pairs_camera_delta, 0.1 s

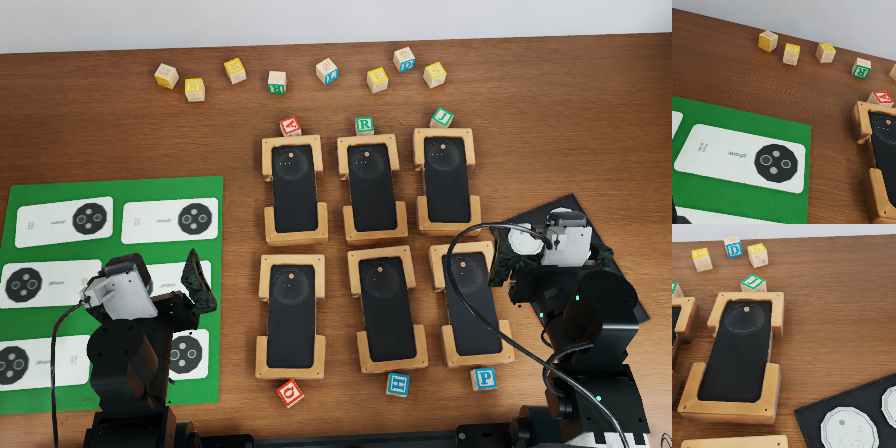R 271 15 764, -4 -72 69, 100 -2 5, 100. L -239 58 758, -9 -75 65, 96 -23 -13, 101. Camera 916, 0 -36 -93

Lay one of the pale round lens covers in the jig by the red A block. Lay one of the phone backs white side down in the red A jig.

R: position x=+26 y=-13 z=+37 rotation rx=-18.0 ry=+2.3 rz=+5.0 grip=-2 | L: position x=-6 y=-24 z=-13 rotation rx=-9.5 ry=+15.9 rz=-18.0
